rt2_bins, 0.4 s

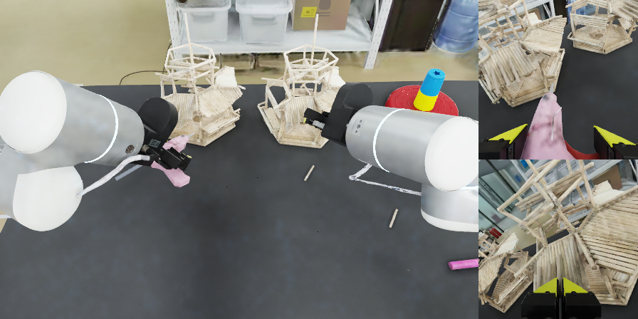R 724 -96 111, 76 39 -51, 6 -84 -54, 3. L 646 189 98, 54 -31 -78, -61 -78 -12, 65. Camera 94 41 690, 67 2 -74, 0 -100 -2

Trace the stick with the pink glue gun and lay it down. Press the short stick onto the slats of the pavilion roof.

0 128 128 128 128 128 128 255 120 162 103 109 123 161 184
